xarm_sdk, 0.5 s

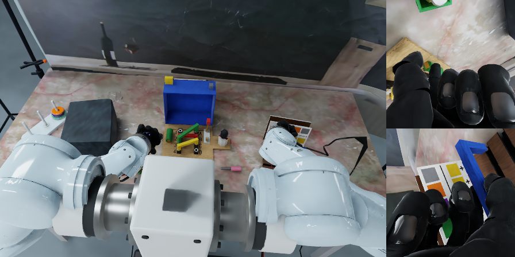R 437 -379 79, -7 -50 -87, -99 14 0, 9, tips -21 -132 200, 0 -151 183, -7 -127 124, 12 -123 117, 18 -112 91. L 391 131 79, 14 -22 -96, 99 6 13, 22, tips -6 131 209, 9 151 197, 4 121 123, 13 120 110, 28 119 94. Camera -191 -32 915, 64 2 -77, 7 -100 3
right.set_servo_cartesian([437.2, -379.4, 78.9, 179.9, -30.1, -98.2])
right.set_gripper_position(77)
right.move_thumb(-21.0, -132.4, 200.2)
right.move_index(-0.5, -150.5, 183.2)
right.move_middle(-6.6, -127.0, 124.3)
right.move_ring(12.3, -123.0, 116.8)
right.move_little(18.4, -112.1, 91.3)
left.set_servo_cartesian([391.0, 130.9, 78.9, 172.2, 13.4, 91.8])
left.set_gripper_position(211)
left.move_thumb(-6.0, 130.9, 208.8)
left.move_index(8.8, 150.8, 197.0)
left.move_middle(4.2, 120.9, 123.4)
left.move_ring(12.7, 120.0, 110.2)
left.move_little(28.4, 118.6, 94.3)

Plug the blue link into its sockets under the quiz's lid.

right.set_servo_cartesian([438.2, -378.9, 99.5, 180.2, -30.1, -98.1])
right.set_gripper_position(21)
right.move_thumb(-21.0, -132.3, 200.2)
right.move_index(-0.5, -150.7, 183.3)
right.move_middle(-6.7, -127.0, 124.3)
left.set_servo_cartesian([391.3, 130.8, 79.0, 172.3, 13.3, 91.8])
left.set_gripper_position(238)
left.move_thumb(-5.3, 131.1, 208.6)
left.move_index(9.1, 150.1, 196.5)
left.move_ring(12.6, 120.1, 110.2)
